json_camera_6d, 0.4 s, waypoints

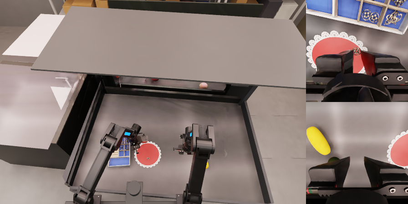R 211 336 1172, -2 59 81, -100 -2 -2, 30. L -124 328 1333, 12 54 83, -27 -79 55, 18. Camera 1344, 2 -57 -82
{"right": {"position": [0.211, 0.336, 1.172], "rotation": [-0.004, 0.809, -0.588, -1.000, -0.017, -0.017], "gripper": 0.030}, "left": {"position": [-0.124, 0.328, 1.333], "rotation": [-0.955, 0.292, -0.058, -0.274, -0.787, 0.553], "gripper": 0.018}}

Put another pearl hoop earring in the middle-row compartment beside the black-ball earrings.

{"right": {"position": [0.211, 0.337, 1.173], "rotation": [-0.006, 0.809, -0.588, -1.000, -0.018, -0.015], "gripper": 0.030}, "left": {"position": [-0.200, 0.321, 1.355], "rotation": [-0.959, 0.281, -0.034, -0.251, -0.793, 0.555], "gripper": 0.006}}
